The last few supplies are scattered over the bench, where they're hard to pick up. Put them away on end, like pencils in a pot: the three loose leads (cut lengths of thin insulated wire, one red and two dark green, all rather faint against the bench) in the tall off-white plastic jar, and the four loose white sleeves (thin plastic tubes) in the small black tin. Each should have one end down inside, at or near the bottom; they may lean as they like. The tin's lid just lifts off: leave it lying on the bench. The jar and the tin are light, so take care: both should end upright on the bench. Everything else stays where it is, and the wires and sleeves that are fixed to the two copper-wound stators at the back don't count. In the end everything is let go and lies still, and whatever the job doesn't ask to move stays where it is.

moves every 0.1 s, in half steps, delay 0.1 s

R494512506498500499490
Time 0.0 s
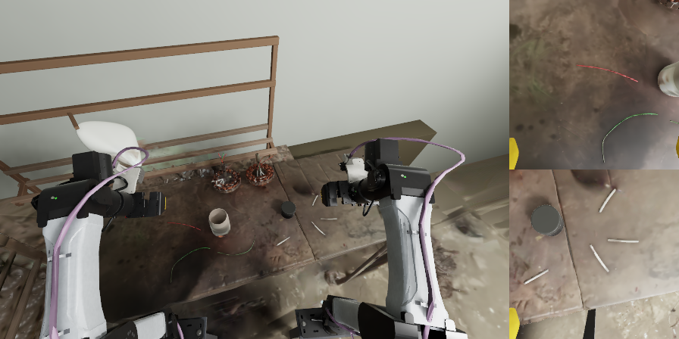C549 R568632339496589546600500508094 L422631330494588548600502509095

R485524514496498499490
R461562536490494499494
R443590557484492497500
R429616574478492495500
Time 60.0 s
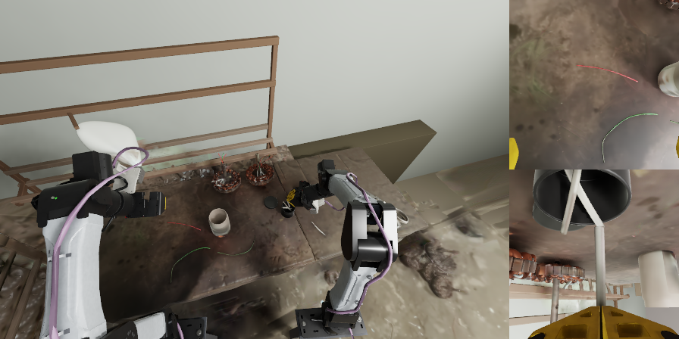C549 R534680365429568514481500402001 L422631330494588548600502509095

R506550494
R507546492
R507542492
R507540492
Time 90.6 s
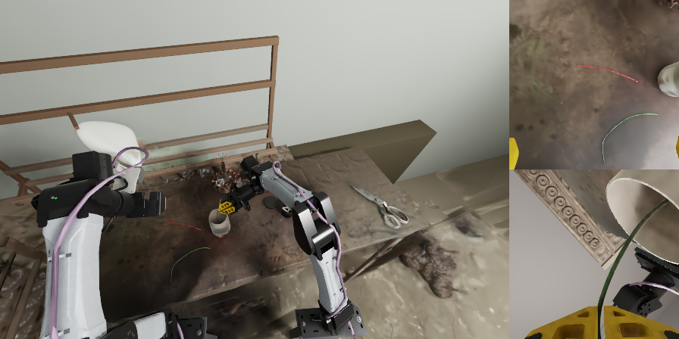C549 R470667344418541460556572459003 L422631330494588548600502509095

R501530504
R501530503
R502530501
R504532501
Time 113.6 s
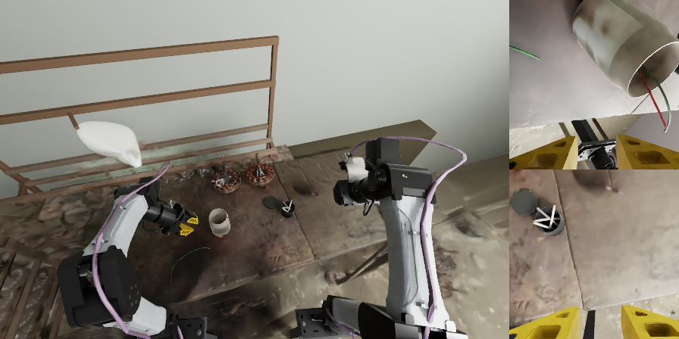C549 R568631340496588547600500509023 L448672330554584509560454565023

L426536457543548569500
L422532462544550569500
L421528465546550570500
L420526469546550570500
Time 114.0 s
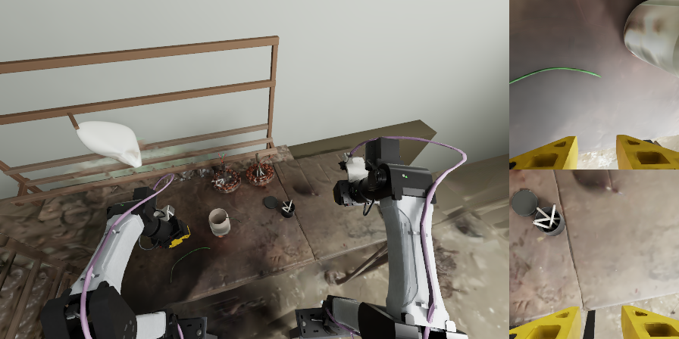C549 R568631340496588547600500509023 L441675323533593516583464543023

L423524472545548568500
L425520477544546565500
L435514487538538557500
L445508494532532549500
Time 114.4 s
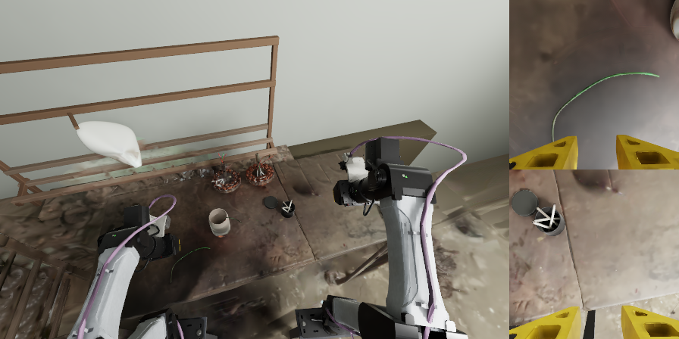C549 R568631340496588547600500509023 L431679314508594533598487515023

L458504505522524535500
L470504509515516524500
L480504510510510516500
L487504508507506511500
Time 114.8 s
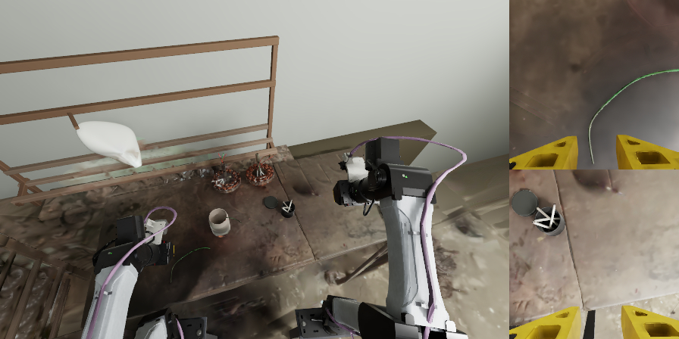C549 R568631340496588547600500509023 L427679314500592540600497505023

L489504507506502508500
L489504507506500506500
L489504507506500506500
L492502506505500504500
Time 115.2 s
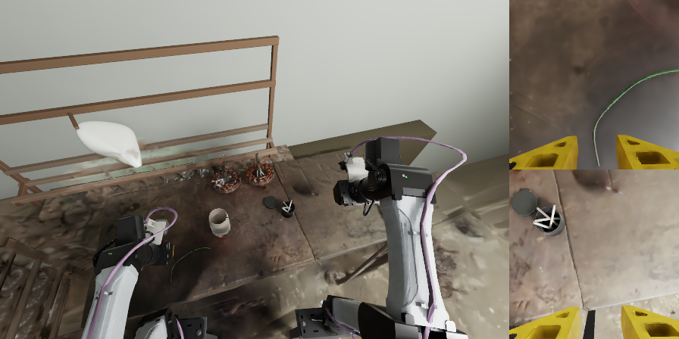C549 R568631340496588547600500509023 L427679314499591541600500504023

L494500504
L497500503
hold
hold
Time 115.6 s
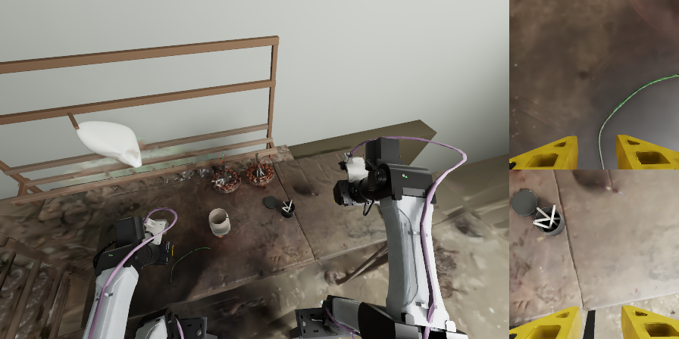C549 R568631340496588547600500509023 L426679315498591542600501504023

hold
hold
L501528490
L502556480
L503560478
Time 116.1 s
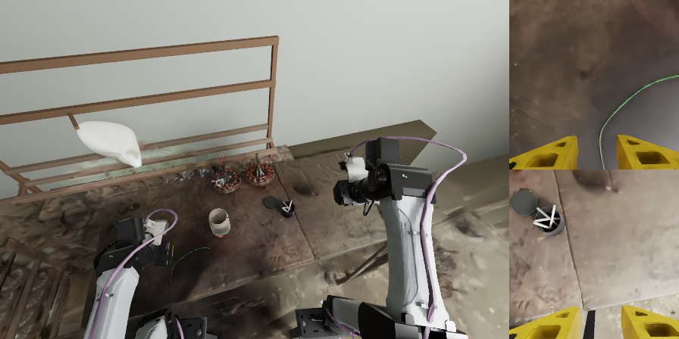C549 R568631340496588547600500509023 L426682314497591542600501504023

L502560482502500501500
L499554491508500503500
L500550494508500503500
L499546496506500500500
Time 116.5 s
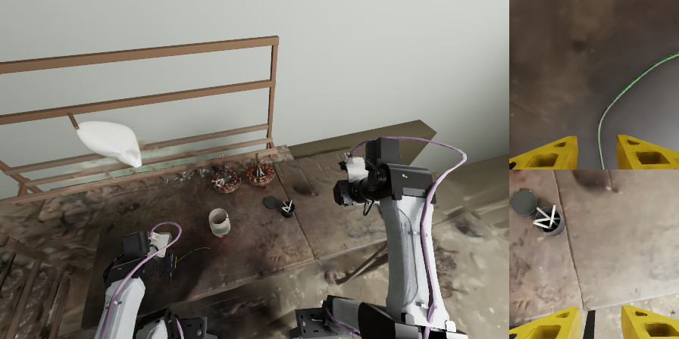C549 R568631340496588547600500509023 L426695308497592540600501505023

L497536501506500500500
L497532501506500500500
L501526503506502500500
L503520503506502500500
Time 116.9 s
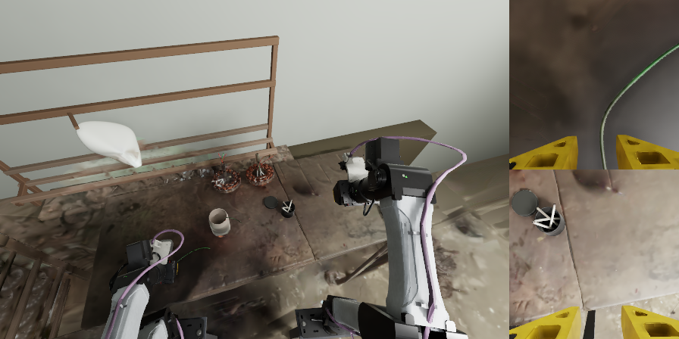C549 R568631340496588547600500509023 L426701306496591540600502506023

L503516505
L503508505
L502508507
L502510507
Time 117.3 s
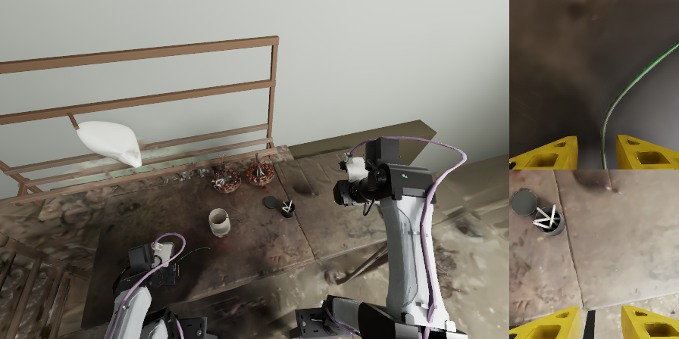C549 R568631340496588547600500509023 L426704306495591542600502506023

L504516506
L505520504
L505514504
L504506506
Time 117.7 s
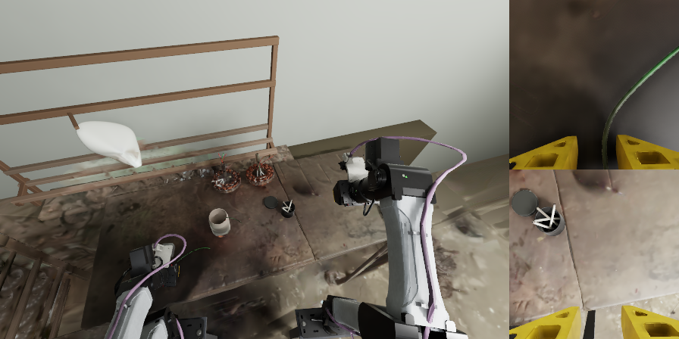C549 R568631340496588547600500509023 L426706306495590542600503506023

L505504504
L506504502
L506504500
L506504500
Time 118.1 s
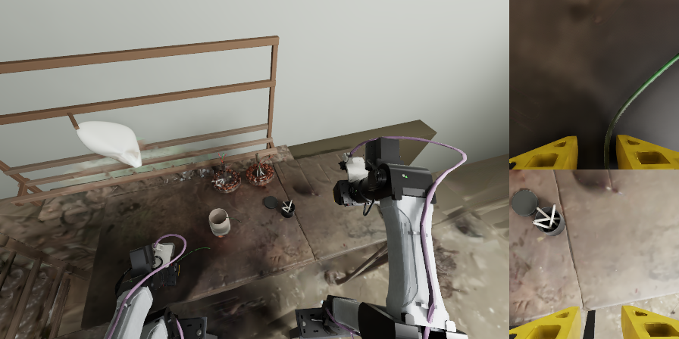C549 R568631340496588547600500509023 L425706306495590543600503506023

L507504498
L505502497
L505502497
L504506495
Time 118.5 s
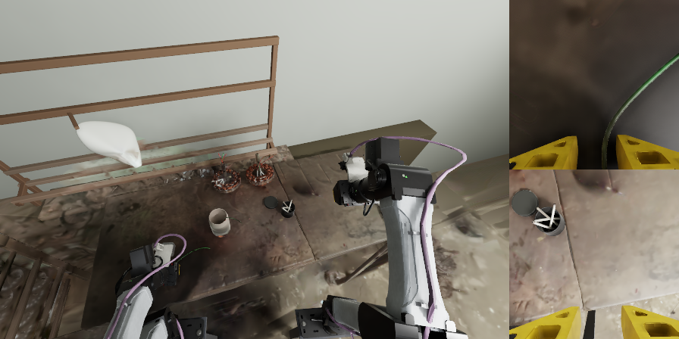C549 R568631340496588547600500509023 L426706307496590544600502506023

L503510497
L503508497
L503506497
L502506494
L502506494
